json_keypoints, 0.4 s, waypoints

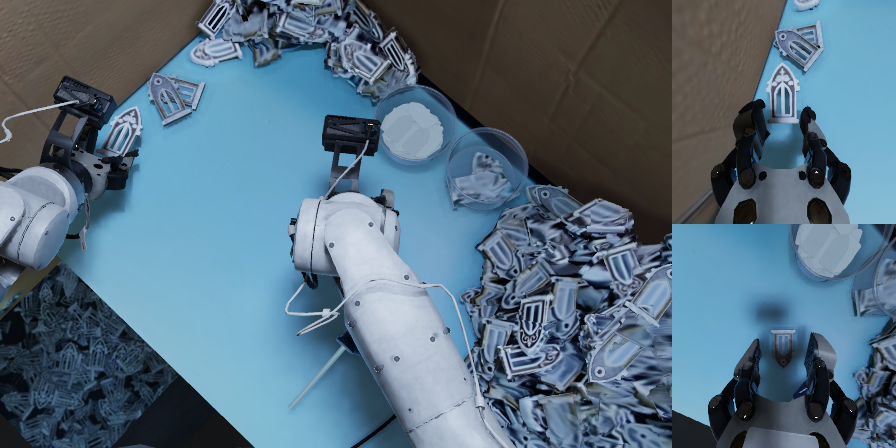R 519 74 66, 46 10 -88, 26 -97 3, 63. L 475 426 51, 70 7 -71, -1 -99 -11, 46. Camera 202 -20 1022, 28 11 -95, 37 -93 0
{"right": {"points": [463.3, 62.0, 171.7, 508.1, 114.4, 65.0, 529.7, 34.1, 67.1]}, "left": {"points": [391.4, 417.2, 136.3, 474.9, 393.3, 47.2, 475.4, 458.7, 54.4]}}

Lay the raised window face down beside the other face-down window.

{"right": {"points": [445.6, 24.4, 191.1, 490.5, 114.4, 113.4, 508.6, 38.5, 81.6]}, "left": {"points": [373.5, 387.0, 187.0, 458.9, 349.2, 110.9, 459.4, 368.3, 104.7]}}
